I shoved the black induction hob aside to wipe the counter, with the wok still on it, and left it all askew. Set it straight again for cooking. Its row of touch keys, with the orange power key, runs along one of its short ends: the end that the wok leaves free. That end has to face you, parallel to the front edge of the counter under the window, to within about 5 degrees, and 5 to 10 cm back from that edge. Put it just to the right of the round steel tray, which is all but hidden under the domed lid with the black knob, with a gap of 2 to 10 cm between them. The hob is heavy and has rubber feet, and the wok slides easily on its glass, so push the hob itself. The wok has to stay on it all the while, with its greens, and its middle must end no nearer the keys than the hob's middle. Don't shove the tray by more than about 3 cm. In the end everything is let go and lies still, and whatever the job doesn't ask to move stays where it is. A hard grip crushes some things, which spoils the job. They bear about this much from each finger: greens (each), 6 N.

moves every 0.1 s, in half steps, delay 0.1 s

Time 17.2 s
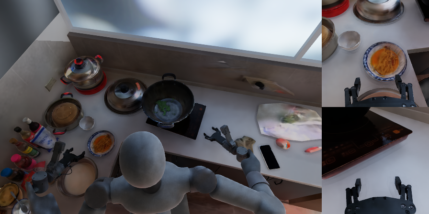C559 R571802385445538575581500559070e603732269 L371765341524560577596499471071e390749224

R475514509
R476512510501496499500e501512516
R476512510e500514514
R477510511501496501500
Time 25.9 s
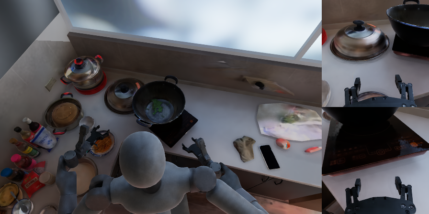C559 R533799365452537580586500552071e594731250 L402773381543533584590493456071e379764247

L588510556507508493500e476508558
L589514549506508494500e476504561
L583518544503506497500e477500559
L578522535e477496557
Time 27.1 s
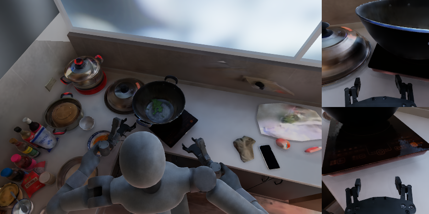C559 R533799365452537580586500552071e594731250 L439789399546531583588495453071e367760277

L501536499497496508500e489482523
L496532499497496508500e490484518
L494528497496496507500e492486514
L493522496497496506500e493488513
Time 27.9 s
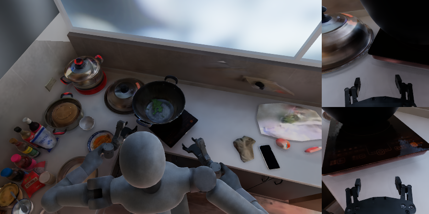C559 R533799365452537580586500552071e594731250 L439799398539537584591499458071e364755283

hold
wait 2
Le489476517
Le479454535
L496498501e479444544
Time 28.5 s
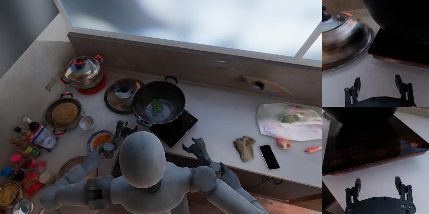C559 R533799365452537580586500552071e594731250 L439799398539537584591499458071e363753286

L496498501e482440547
L489494506e484436550
L482492510e487430552
L477490511501494501500e489424557
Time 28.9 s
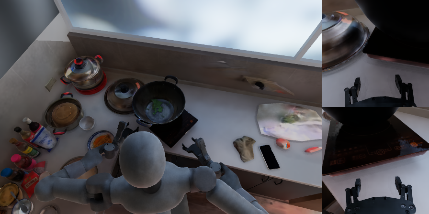C559 R533799365452537580586500552071e594731250 L441800397541538583590499456071e360744293

L477492509e493412566
L480496506e497400579
L479496504e504388592
L475496506500494503500e511374605
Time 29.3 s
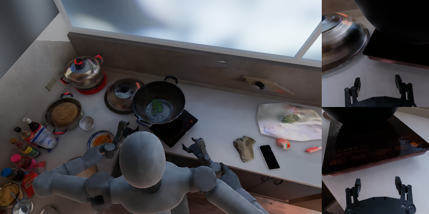C559 R533799365452537580586500552071e594731250 L442799397542537583590499456071e359740298

L467498507500494503500e518360615
L460498509501492504500e518366603
L452500509500490506500e517372593
L445500510501490507500e516378583
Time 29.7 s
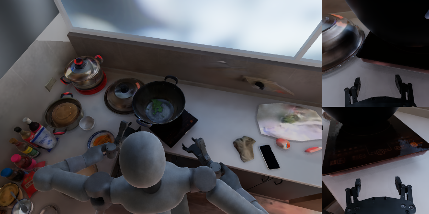C559 R533799365452537580586500552071e594731250 L446799397544536582589497454071e360737303

L438500511500488508500e513386572
L431502513501488510500e511394562
L428500513501488510500e510402552
L426500514501486510500e509412542
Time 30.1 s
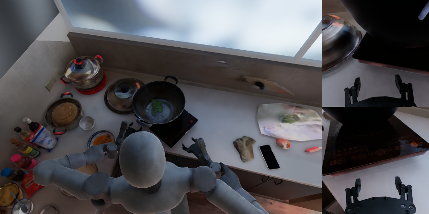C559 R533799365452537580586500552071e594731250 L448799396545536582588496453071e361733307

L425500516501486510500
L428498516501486510500
L439498513500488506500e504440524
L452498509500490503500e509442528
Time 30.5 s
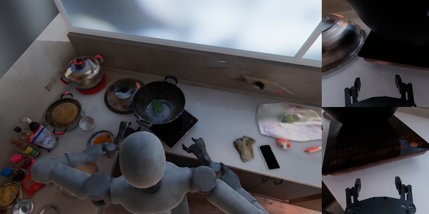C559 R533799365452537580586500552071e594731250 L445799397543537582589498454071e361729309

L449496511501490504500
L445496513500488506500
L443498511501488504500
L462498507501492504500
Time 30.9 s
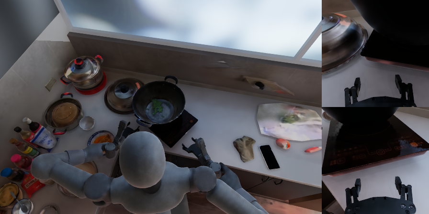C559 R533799365452537580586500552071e594731250 L443799398542537583590498456071e362725312

L475504503499494504500
L484504499
L493502499
L496502499
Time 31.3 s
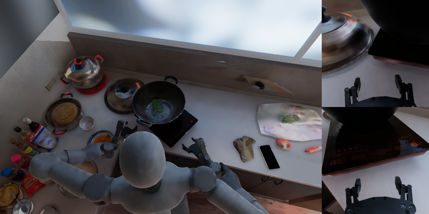C559 R533799365452537580586500552071e594731250 L439799398539537584591500458071e362723312

hold
hold
hold
hold
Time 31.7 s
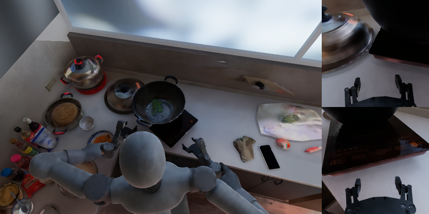C559 R533799365452537580586500552071e594731250 L439799398539538584591500458071e362723312

L506508506500502500500
L513516513
L513522516500502500500
L513520516500504500500e506532503
L513522516e504534499
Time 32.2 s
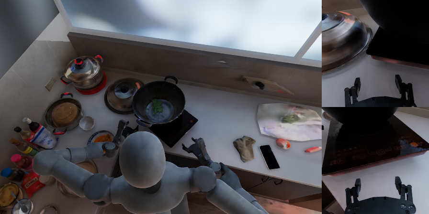C559 R533799365452537580586500552071e594731250 L441802400540537583590500457071e364725315

L509522517
L513522516500502500500
L513520516
L514516517
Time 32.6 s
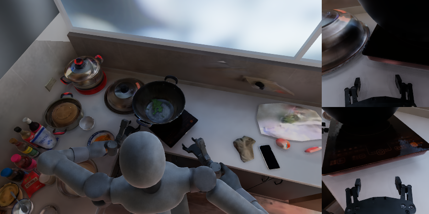C559 R533799365452537580586500552071e594731250 L444806403541537583589500455071e365730317

L517510520
L511504517
L508502511
L507500510
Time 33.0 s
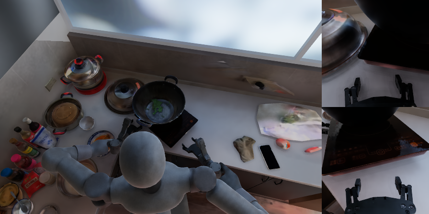C559 R533799365452537580586500552071e594731250 L447807406542537583589500455071e368731321

L508498508
L507492507
L508488508
L511482508
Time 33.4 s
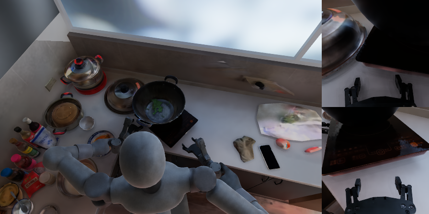C559 R533799365452537580586500552071e594731250 L448807407541538583590500455071e369731322

L514474508
L516466510
L517460511506504497500
L518462513507504496500
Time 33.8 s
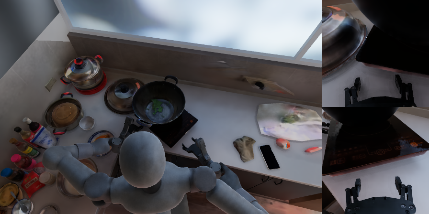C559 R533799365452537580586500552071e594731250 L448807407540541582590501456070e369730322

L521464516508504494500
L527464518508504494500
L530464521508504494500
L538464527508504494500
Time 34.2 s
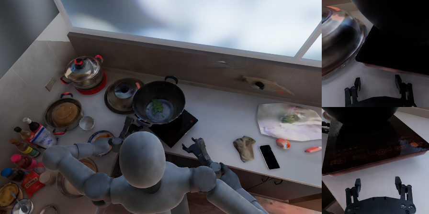C559 R533799365452537580586500552071e594731250 L448807408540542582590501456070e369730323

L545464531507506493500
L542462525507506493500
L545462523508508494500
L550462527508508494500
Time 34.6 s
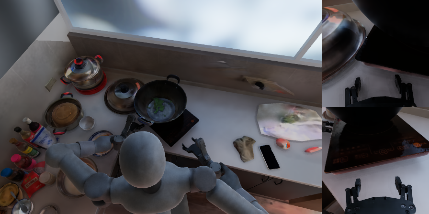C559 R533799365452537580586500552071e594731250 L451807411540542582590501456069e371731325

L555462530508508492500
L547462521508508492500
L500500500500500500500
L500500500500500500500
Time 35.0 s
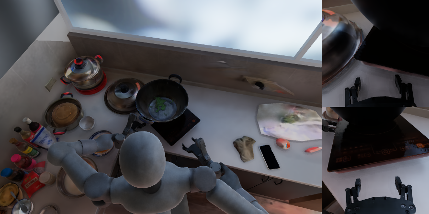C559 R533799365452537580586500552071e594731250 L453807413541542581589501455070e373731327

L496494493
L496496496
L496498499
hold
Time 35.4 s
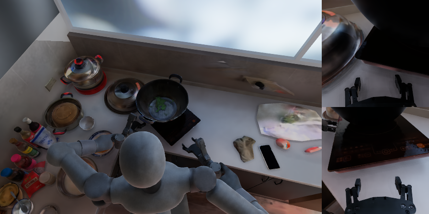C559 R533799365452537580586500552071e594731250 L453807412541541581589501454070e372731327

hold
R506500500 L499502493501506499500
R511500500 L499502487500512497500
R521500501500504500500 L500504486501520499500
R527502501e473514470 L504502487504526499500
